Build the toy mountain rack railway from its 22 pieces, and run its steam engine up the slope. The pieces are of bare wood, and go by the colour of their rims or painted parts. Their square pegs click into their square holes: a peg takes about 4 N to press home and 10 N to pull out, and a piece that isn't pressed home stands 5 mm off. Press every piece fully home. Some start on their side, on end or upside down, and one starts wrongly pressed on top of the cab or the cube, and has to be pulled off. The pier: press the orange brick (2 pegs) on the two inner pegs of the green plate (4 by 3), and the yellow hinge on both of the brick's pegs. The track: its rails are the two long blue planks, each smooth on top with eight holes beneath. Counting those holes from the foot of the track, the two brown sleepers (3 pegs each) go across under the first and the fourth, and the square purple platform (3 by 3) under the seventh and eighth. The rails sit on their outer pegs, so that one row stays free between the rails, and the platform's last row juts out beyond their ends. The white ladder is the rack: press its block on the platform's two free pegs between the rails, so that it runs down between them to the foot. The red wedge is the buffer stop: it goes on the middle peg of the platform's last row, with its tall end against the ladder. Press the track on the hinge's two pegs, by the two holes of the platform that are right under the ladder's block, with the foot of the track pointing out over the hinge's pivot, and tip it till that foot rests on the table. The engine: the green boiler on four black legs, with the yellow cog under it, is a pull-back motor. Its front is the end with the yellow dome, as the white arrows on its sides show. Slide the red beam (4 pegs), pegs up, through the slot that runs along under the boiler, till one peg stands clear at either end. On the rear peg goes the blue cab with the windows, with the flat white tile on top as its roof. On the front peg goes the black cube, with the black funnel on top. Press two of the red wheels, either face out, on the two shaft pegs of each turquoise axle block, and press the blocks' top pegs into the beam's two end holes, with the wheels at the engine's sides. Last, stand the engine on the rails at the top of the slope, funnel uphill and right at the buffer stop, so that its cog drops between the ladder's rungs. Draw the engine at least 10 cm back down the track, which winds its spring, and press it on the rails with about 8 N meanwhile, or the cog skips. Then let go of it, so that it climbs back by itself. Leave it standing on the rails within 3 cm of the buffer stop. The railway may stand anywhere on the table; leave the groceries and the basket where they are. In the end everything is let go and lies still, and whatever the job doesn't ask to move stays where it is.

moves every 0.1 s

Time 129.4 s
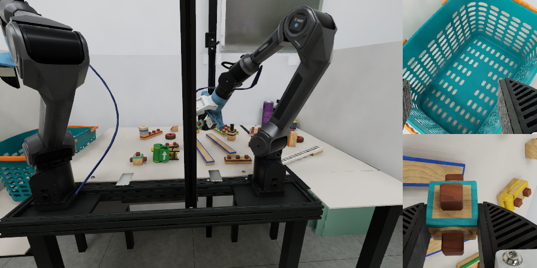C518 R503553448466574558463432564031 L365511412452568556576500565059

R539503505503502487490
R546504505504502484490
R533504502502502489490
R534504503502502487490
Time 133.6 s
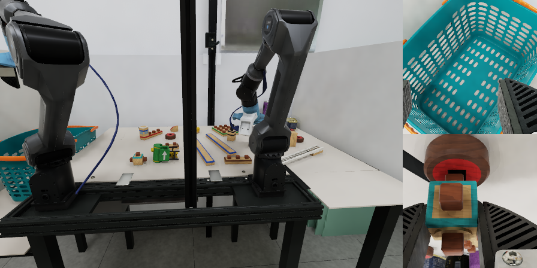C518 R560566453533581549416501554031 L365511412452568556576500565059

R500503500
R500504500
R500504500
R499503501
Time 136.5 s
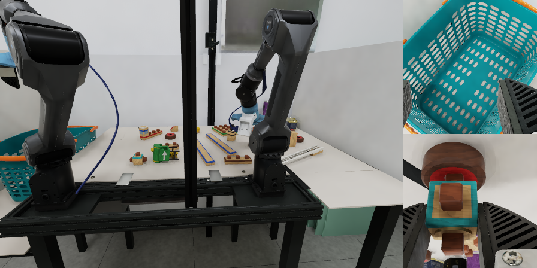C518 R558566452531581549415501553031 L365511412452568556576500565059

R505495503
R505495503
R504495503
R504495503
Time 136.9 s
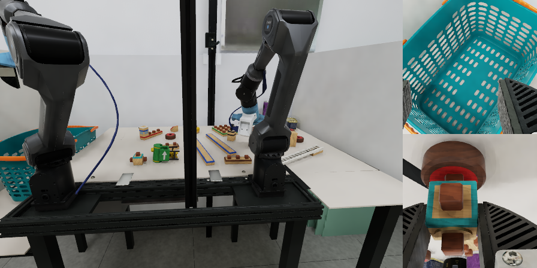C518 R558566452531581549415500553031 L365511412452568556576500565059

R504495502
R504495502
R503496502
R503496502
R502496502
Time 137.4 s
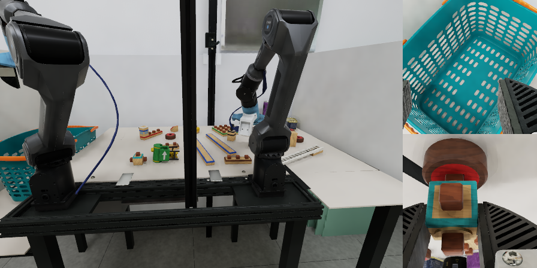C518 R559566452532581550415501553031 L365511412452568556576500565059

R501497501
R500497502
R500497502
R500497502
R500497502
R500498502
R500498501
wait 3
R500499499
R500500499
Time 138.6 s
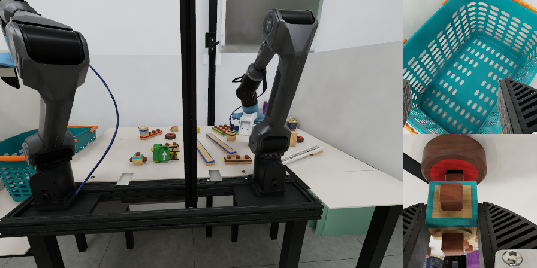C518 R559565453532581550415500553031 L365511412452568556576500565059

R500502499
R500503499
R500504499
R500506499
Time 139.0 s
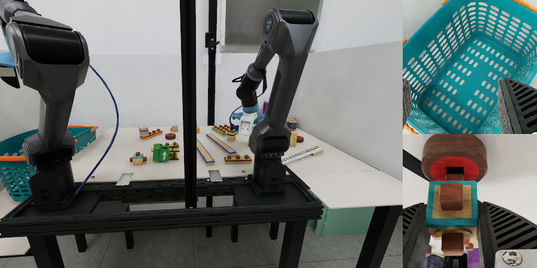C518 R559565453532580551415500553031 L365511412452568556576500565059

R499507499
R499507498
R499508497
R499508496
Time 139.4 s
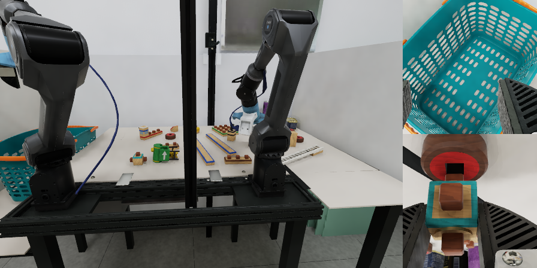C518 R560565454533579551416500554031 L365511412452568556576500565059

R499508496
R499508496
R499507497
R499504498
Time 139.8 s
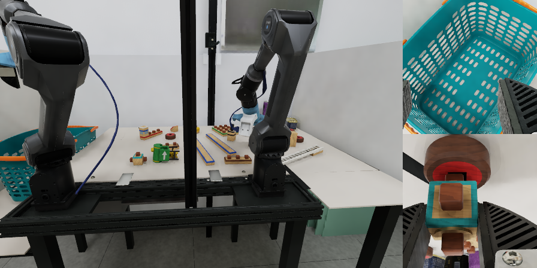C518 R560566453533580550416501554031 L365511412452568556576500565059

R499502499
hold
hold
hold
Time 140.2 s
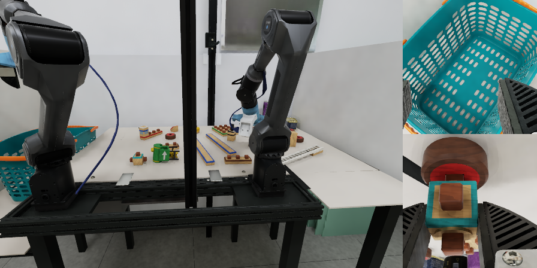C518 R559567453532580550415501553031 L365511412452568556576500565059

hold
hold
hold
R501501500
R502502500
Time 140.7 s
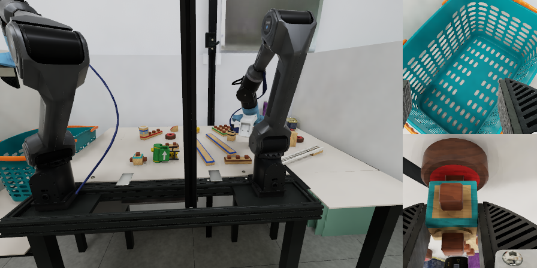C518 R559567452532581550415501553031 L365511412452568556576500565059

R502508497499500499490
R502512495498500499490
R502514493496501500490
R502517489493501501490
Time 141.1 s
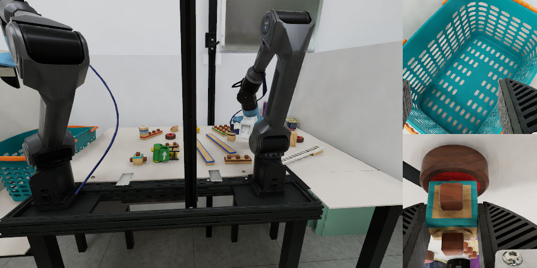C518 R560569452533580550416501554031 L365511412452568556576500565059

R501514489493500500490
R499511490495500497490
R500511490497500498490
R501511489499501499490
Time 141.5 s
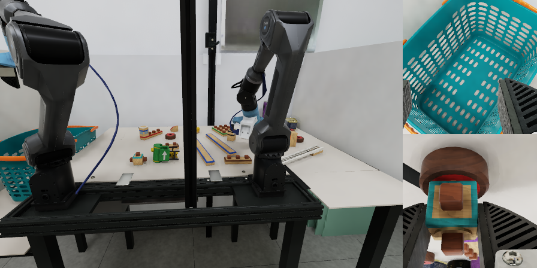C518 R560569452533580550416501555031 L365511412452568556576500565059

R502512489498500501490
R502511490497500503490
R501512490495500502490
R500511490494500499490
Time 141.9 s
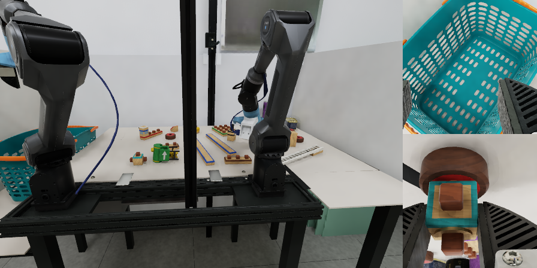C518 R560569452532580551415500553031 L365511412452568556576500565059

R500511490494500499490
R499511491495501500490
R499503497498500500490
R498495503501500500490
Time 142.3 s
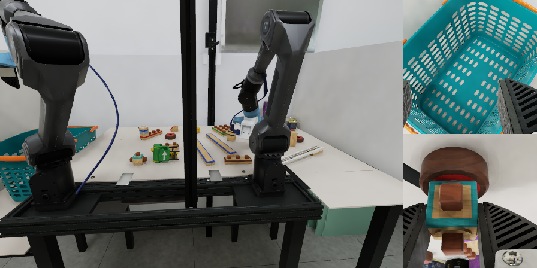C518 R560569452532580551415500553031 L365511412452568556576500565059

R498497502
R498498502
R498498501
R498498501
R498498501
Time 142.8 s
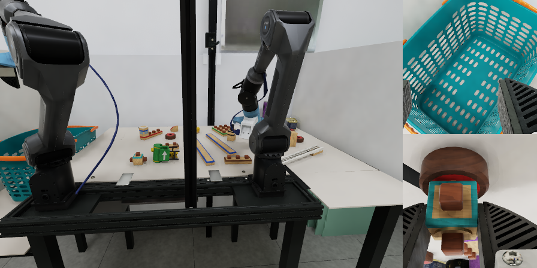C518 R560569452532580550415500553031 L365511412452568556576500565059

R498498502
R499498502
R499498502
R500498502
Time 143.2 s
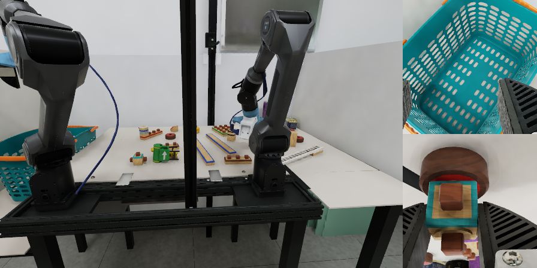C518 R559569452532580550416500554031 L365511412452568556576500565059

R500498501
hold
hold
hold
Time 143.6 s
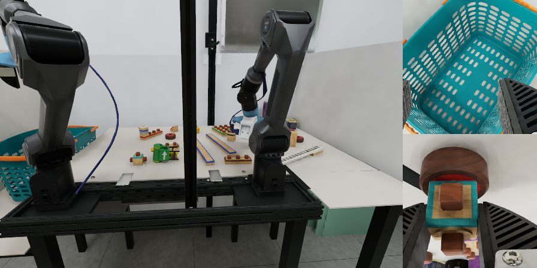C518 R560569452532580550415500553031 L365511412452568556576500565059

R500499501500500500529
R500500501500500500529
R500500500500500500524
R501501499500500500506
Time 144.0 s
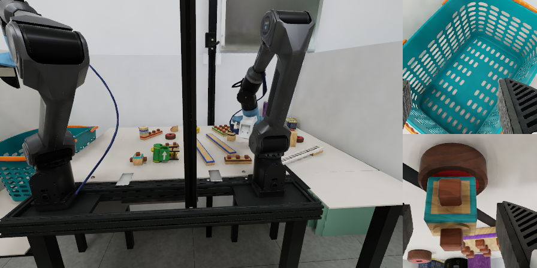C518 R559568453532580551415500553058 L365511412452568556576500565059

hold
hold
hold
hold
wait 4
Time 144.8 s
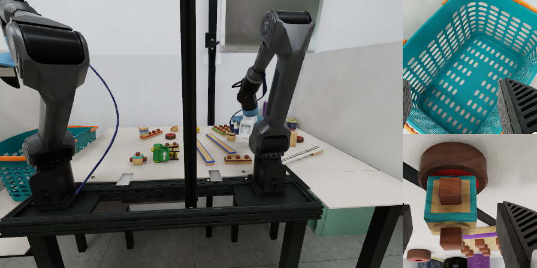C518 R560568453532580551415500553058 L365511412452568556576500565059

hold
R500493500 L512509502499505499500
R500485500 L525517505498510498500
R501479501 L532522506498513497500
R500478501503505503500 L535523506499513495500
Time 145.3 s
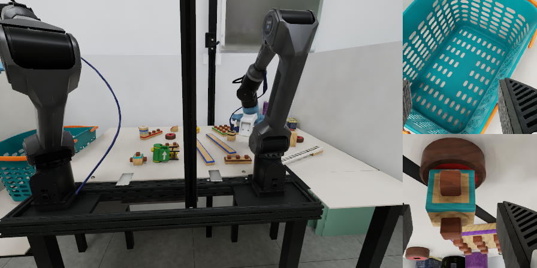C518 R559565452531581550415500552058 L372517413460570559582499557059

R499480500504509506500 L536524505500511492500
R499485500504509506500 L528517504501508493500
R498487500505512508500 L529517504503503488500
R497488499506515510500 L531519503505499483500
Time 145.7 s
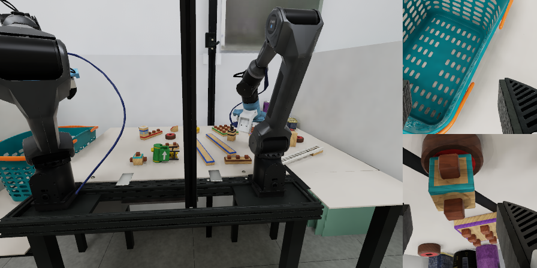C518 R559562451531581550420493560058 L382523414471572563586491550059

R495487499508518513500 L536523503505498478500
R494486498509519514500 L538524503505498476500
R493485498509519515500 L540524503503499475500
R493484498509519516500 L541524501501499475500
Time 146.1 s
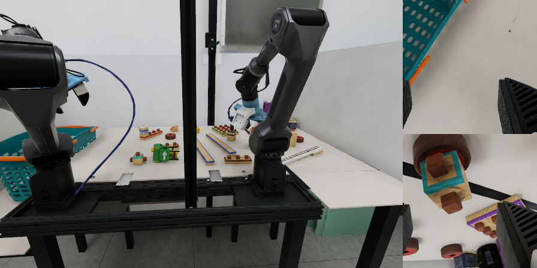C518 R558560450530581550433480572058 L392530415485573566581470551059

R492483497509519516500 L541524500499499475500
R491483497509519516500 L541524499498500475500
R490482496510518516500 L540524498496500475500
R491481496510518517500 L540523498494500476500
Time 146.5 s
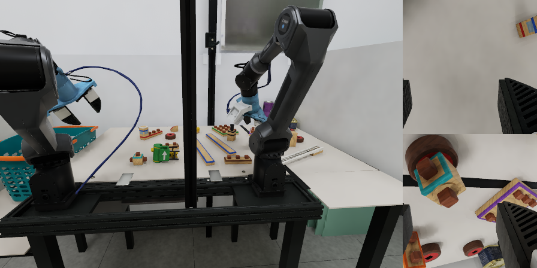C518 R555555448528581552456463582058 L405539415506576565568449553059

R490481495510517517500 L538522497492500476500
R490481495509517518500 L535521497490499476500
R489480495509517518500 L532520498489499478500
R489480495509516519500 L532519496487499478500
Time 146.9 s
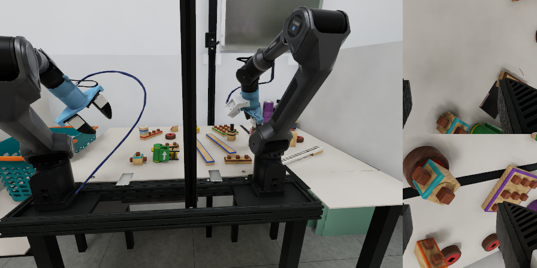C518 R553551446523580555479449583058 L416545415524578557554440559059

R489480495509516519500 L530518496486498479500
R488479495509515519500 L529517496485498480500
R488479494508515520500 L528516496484498481500
R488479494508515520500 L526515496484497481500
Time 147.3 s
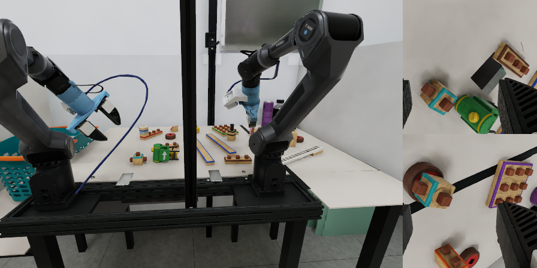C518 R550546444518579558503440580058 L424551413539580545540441570059

R488479494508515520500 L524514496484496482500
R488479494507515521500 L523513496483495483500
R489478494507515521500 L523512495482495484500
R488478493506514521500 L522512495482495484500
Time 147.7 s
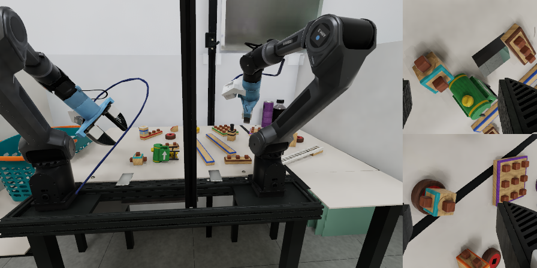C518 R547541442512578562528438573058 L431556412551579533526449582059

R488479493506514521500 L521512495482494484500
R488479493505514522500 L520511495482493485500
R488479493505514522500 L520510495481492486500
R488479493504514522500 L519509496481492486500
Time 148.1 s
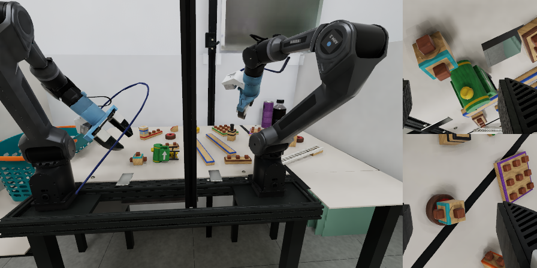C518 R544537439506577564549442565058 L436559411560577523514462591059

R489479494504514522500 L517509496481491486500
R489479494503514522500 L516508496482490487500
R489480494502514522500 L516506495482489487500
R489480493502514522500 L515506495481488488500
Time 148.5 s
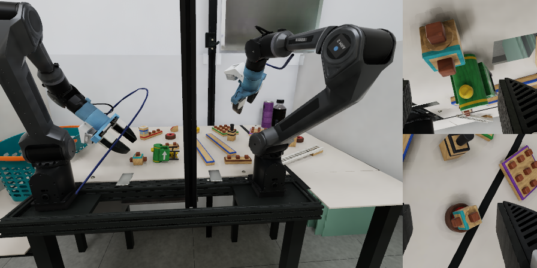C518 R541532437500576565573455552058 L441563411568572514498482598059

R490481493501514522500 L515506495481490489500
R491482494500514522500 L515506495482492489500
R491482495500514521500 L511503496488495492500
R493484495499514520500 L508501497493498495500
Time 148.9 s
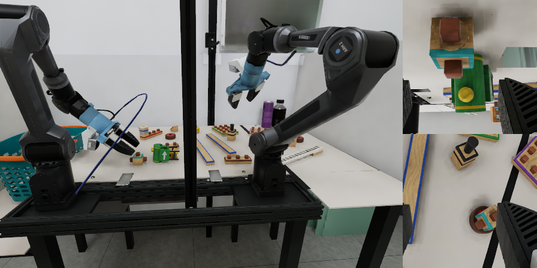C518 R539528435494576565588473540058 L444565410573568510489498599059

R495486497500511515500 L505499497497499497500
R495487497499511515500 L504498498498500497500
R495487497499513516500 L504498498498500497500
R494486496498514517500 L504498498498500497500
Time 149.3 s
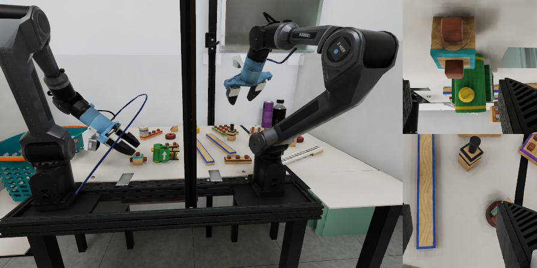C518 R538526434492576564595488527058 L444565410573568509488499599059

R494485496499514517500 L503498498
R495487497500509513500 L503498497
R495489498501505509500 L502498497
R496491499501501505500 L501499498
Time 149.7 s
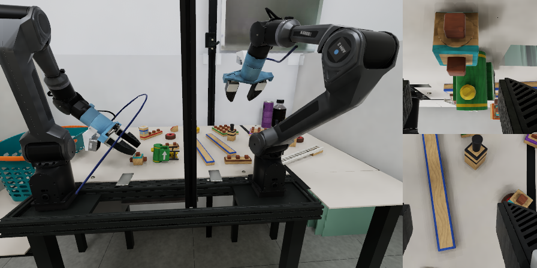C518 R537524433489576564598499517058 L445565409574566508488501599059

R498491500501501503500
R498492500
R498492500
R498494500
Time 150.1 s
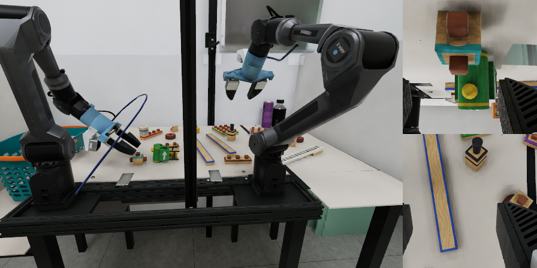C518 R537523433489576564599501517058 L445565409575566508488501599059

R499496500
R499498500
hold
hold
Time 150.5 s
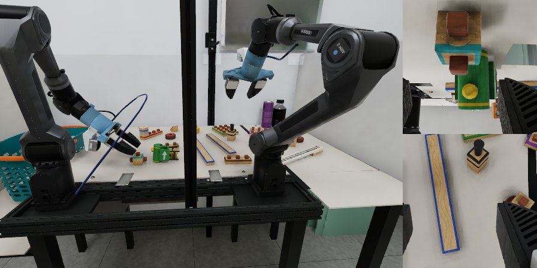C518 R536522433488575565599501517058 L445565409575566508489501599059

hold
L500508501
L500514502500499501500
L499517503
L497513504502499502500
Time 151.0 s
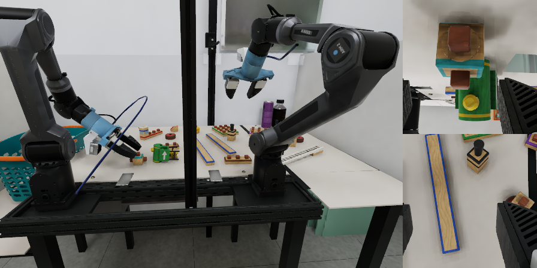C518 R536522433488575565599501517058 L445568409575565507488502599059

L497511503502499502500
L498511503
L498512503
L497512503
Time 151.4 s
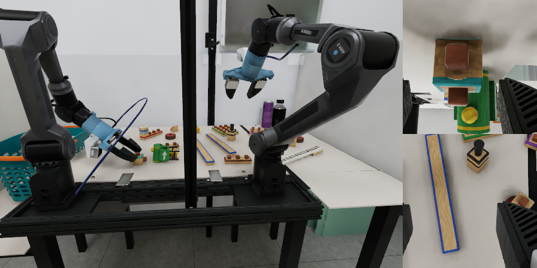C518 R536522433488575565599501517058 L446571409575565508488502599059

L497511502
L497511502
L498509502
L498506502
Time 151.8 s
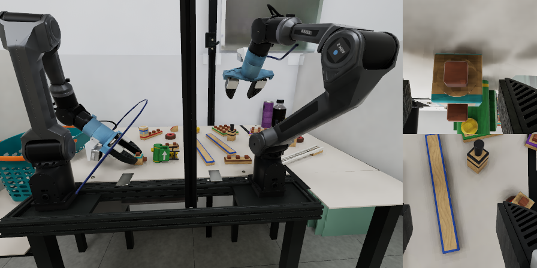C518 R536522433488575565599501517058 L445573409575565508488501599059

L498504502
L497503502
L497503501
L498503501
L498502501
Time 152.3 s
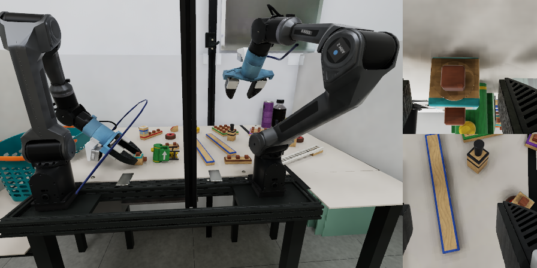C518 R536522433488575565599501517058 L445574410575566509487501599059

L499502501
L499501500
hold
hold
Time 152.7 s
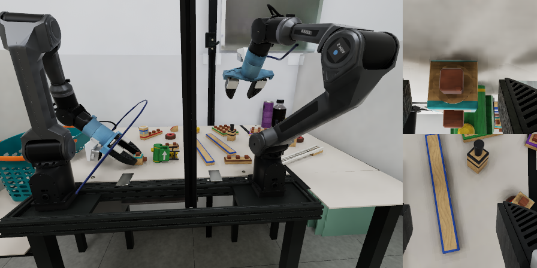C518 R536522433488575565599501517058 L445574410574566509487501599059

L500500500500501500460
L500500500500501500460
L500500500500500500460
L500499500500500500470
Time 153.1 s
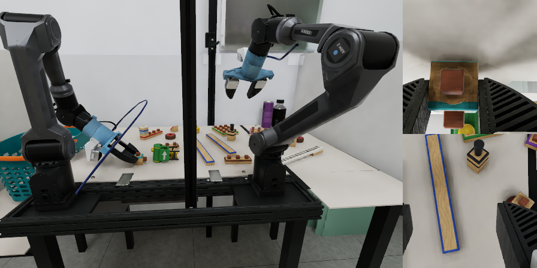C518 R536522433488575565599501517058 L445574410574566509487501599031

L500499500500500500470
L500499500500500500470
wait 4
L498489502505499501490
L495479505510497502490
L492475510514496504490
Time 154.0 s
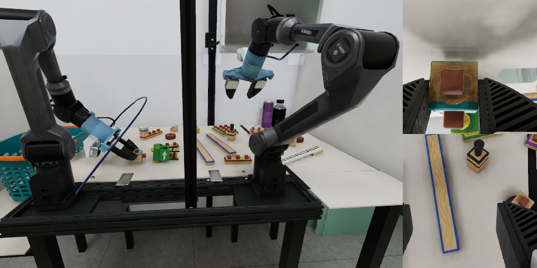C518 R536522433488575565599501517058 L443571411572568516486492599031

L491476513516497504490
L494483511516503505490
L498489508516509507490
L500493508517513509490
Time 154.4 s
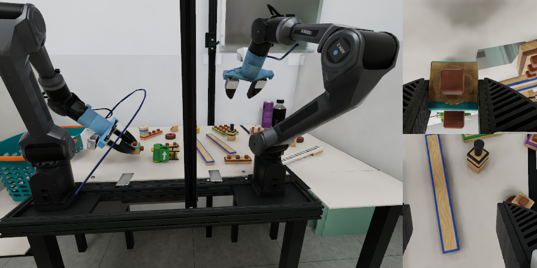C518 R536522433488575565599501517058 L442565414569568525491475596031

L499494510518514510490
L498494512518514511490
L499494514518515511490
L499495515518515511490
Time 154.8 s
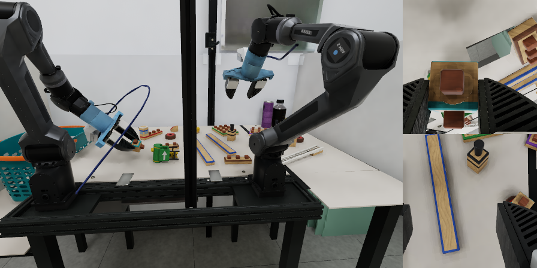C518 R536522433488575565599501517058 L442564417565571526510458590031

L500495516518515510490
L500495517518516510490
L501495518517516511490
L502496519516516511490
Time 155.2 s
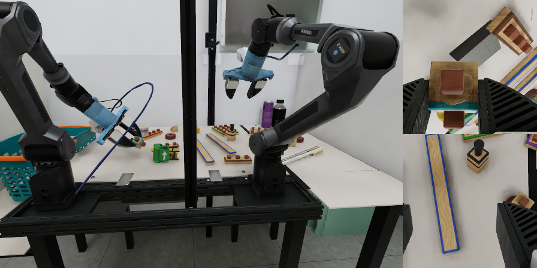C518 R536522433488575565599501517058 L442562421563573528531444577031

L503497520516516511490
L503497521516517510490
L504497523516517510490
L505497524516517510490
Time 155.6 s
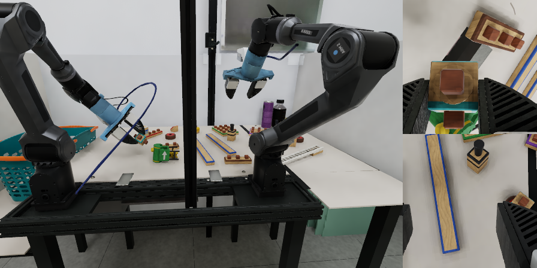C518 R536522433488575565599501517058 L443561427560575528550437559031

L505497525516516511490
L506497526516516511490
L506497527516516510490
L507497529517517510490
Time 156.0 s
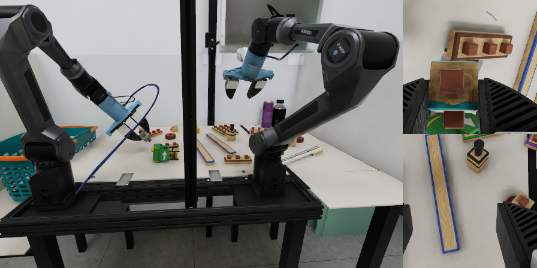C518 R536522433488575565599501517058 L446561434558576529566435538031

L508497529517517510490
L509497531517516511490
L509497532517516511490
L510498533517516511490
